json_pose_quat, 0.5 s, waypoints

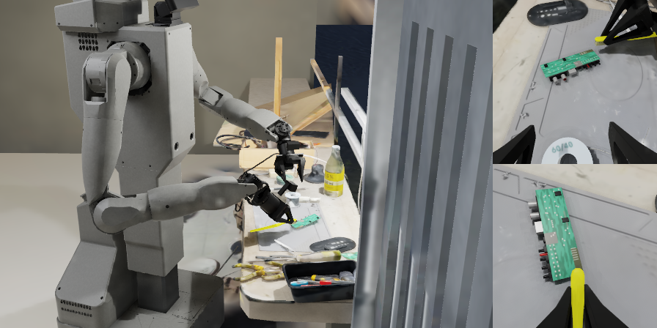R 514 14 43, 50 50 -71, 70 -72 -1, 10. L 471 207 114, 43 -68 -59, -84 -54 1, 61. Camera 977 -1649 872, -33 88 -34, 94 35 0
{"right": {"position": [0.514, 0.014, 0.043], "rotation": [0.148, -0.857, -0.347, -0.351], "gripper": 0.010}, "left": {"position": [0.471, 0.207, 0.114], "rotation": [0.219, 0.783, -0.429, 0.394], "gripper": 0.061}}

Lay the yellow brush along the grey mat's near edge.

{"right": {"position": [0.458, 0.042, 0.057], "rotation": [0.248, -0.708, -0.592, -0.295], "gripper": 0.003}, "left": {"gripper": 0.062}}
